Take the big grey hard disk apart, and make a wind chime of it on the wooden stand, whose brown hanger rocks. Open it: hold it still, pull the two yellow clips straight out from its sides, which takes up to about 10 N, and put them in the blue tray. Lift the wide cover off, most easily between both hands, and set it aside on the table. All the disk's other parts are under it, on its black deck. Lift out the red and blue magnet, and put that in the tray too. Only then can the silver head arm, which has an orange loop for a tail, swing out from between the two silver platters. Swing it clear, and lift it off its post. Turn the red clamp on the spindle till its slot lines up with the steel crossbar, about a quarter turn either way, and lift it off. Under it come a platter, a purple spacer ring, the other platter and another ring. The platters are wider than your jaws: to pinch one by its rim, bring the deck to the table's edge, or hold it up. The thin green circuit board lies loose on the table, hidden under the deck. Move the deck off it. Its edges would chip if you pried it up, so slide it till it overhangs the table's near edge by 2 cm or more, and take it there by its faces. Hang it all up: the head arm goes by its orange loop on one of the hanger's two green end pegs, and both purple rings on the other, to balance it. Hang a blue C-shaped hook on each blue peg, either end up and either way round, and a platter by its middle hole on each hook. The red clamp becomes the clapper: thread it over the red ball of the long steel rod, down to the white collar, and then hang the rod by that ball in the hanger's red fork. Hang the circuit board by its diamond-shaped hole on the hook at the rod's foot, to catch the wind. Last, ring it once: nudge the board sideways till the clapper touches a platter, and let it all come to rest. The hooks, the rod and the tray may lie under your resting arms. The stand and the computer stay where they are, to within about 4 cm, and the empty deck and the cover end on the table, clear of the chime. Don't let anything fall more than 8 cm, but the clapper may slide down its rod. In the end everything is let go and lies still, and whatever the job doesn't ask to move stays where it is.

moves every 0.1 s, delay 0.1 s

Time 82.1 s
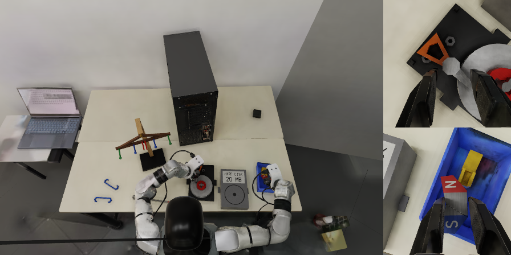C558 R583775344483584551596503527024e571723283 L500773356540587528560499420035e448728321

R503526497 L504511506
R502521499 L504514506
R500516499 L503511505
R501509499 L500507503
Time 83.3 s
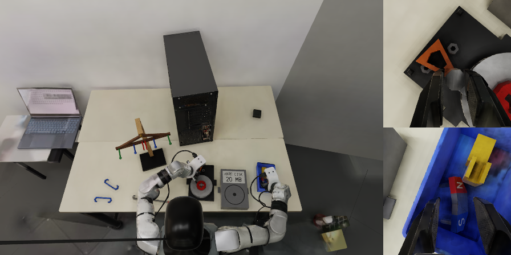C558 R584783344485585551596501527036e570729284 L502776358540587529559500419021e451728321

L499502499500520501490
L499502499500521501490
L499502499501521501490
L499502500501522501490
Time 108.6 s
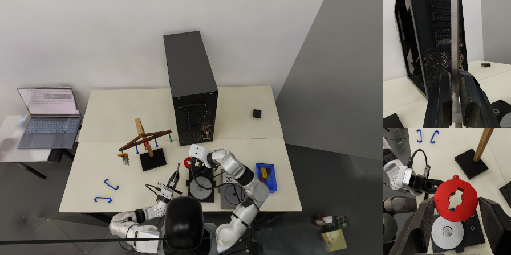C558 R493717344429568518523499597046e551700311 L478749348538466586593510463007e422748292

L505497498504497495494
L507496498504497494494
L509496499505497493494
L508495499505497493494
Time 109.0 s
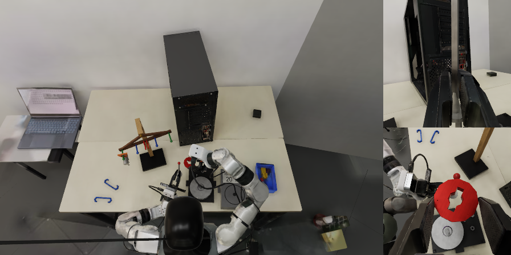C558 R493717344429568518523499597046e551700311 L479748349531460586595506469007e427752293

L508496498505497494494
L506497497503499496494
L504498496
L503499495
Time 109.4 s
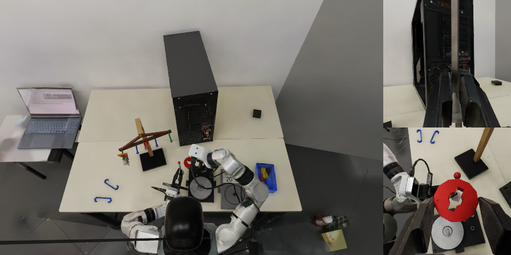C558 R493717344429568518523499597046e551700311 L480747350525456586596502473007e430755294

L504499495
L504499495
L504499495
L504499496
L503500497
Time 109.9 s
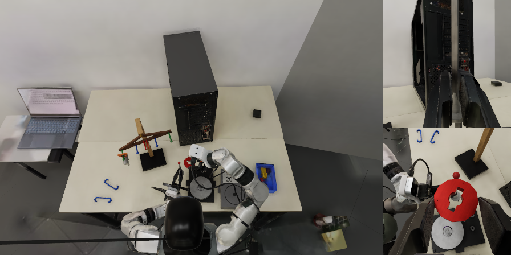C558 R493717344429568518523499597046e551700311 L481747349526455586596502472007e430755294

L502500498
hold
hold
hold
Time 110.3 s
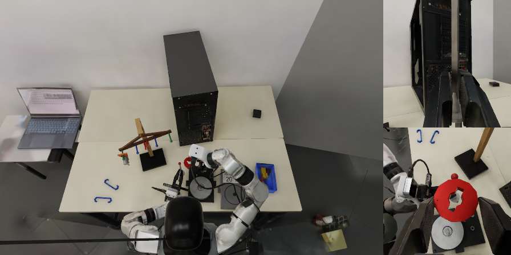C558 R493717344429568518523499597046e551700311 L481747349526455585596501471007e430755294

hold
R490502502501501500490
R483504504501502500490
R484504502
R488503503501503500490
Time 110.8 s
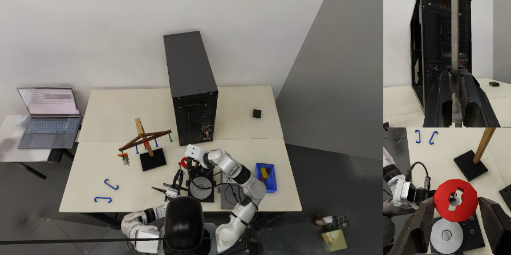C558 R489719345429568519524498597046e549701313 L481747349526455585596501471007e430755294

R488502503501503500490
R487502502
R490502502501502501490
R493501501
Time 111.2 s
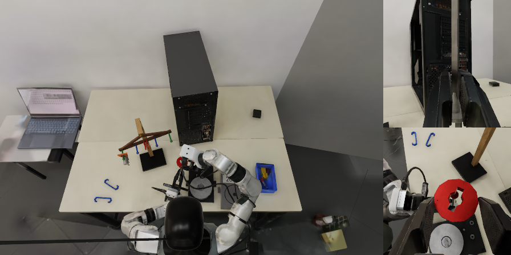C558 R485720346430568522527496596046e546701315 L481747349526455585596501472007e430755294

R494502500e499497499
R494504499500500500490e499497499
R494506500
R495506500500501499490
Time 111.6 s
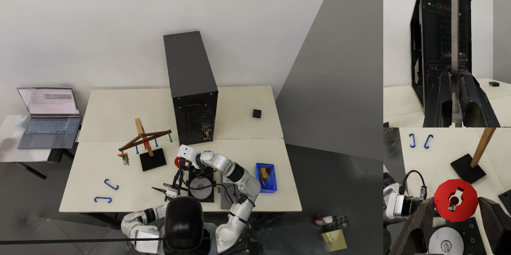C558 R483721347430568524528496596046e545701315 L481747349526455585596501471007e430755294

R497504499
R499502499
hold
hold
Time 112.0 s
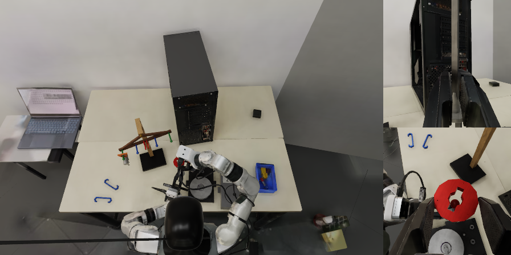C558 R482722347431568524529495596046e545702316 L481747349526455585596501471007e430755294

R501502499
R501503499
R501503498
hold
R501503500
R500505500
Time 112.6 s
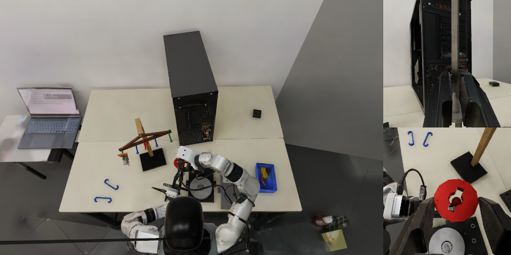C558 R482723346431569523528496596046e545702316 L481747349526455585596501471007e430755294

R500506501
R500506500
R500507500
R500507500
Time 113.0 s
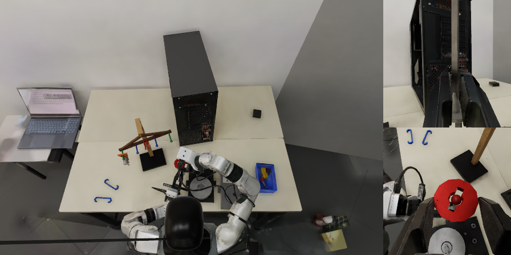C558 R483727347431569524529496596046e546704316 L481747349526455585596501471007e430755294

R499505500
R499505500
R500506500
R500507500
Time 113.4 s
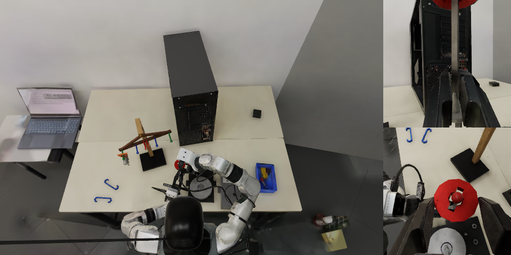C558 R482729347431569523529496596046e546705316 L481747349526455585596501471007e430755294

R500507500
R499507501
R500507501
R500505501
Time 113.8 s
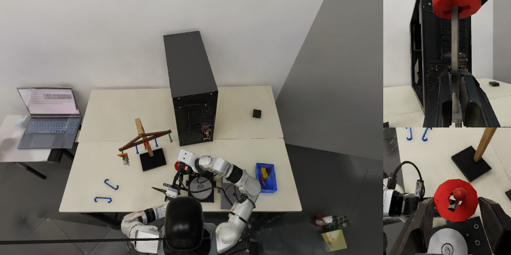C558 R482732346431568523528497596046e547707316 L481747349526455585596501471007e430755294

R500505501
R500506501
R501508501
R501508501
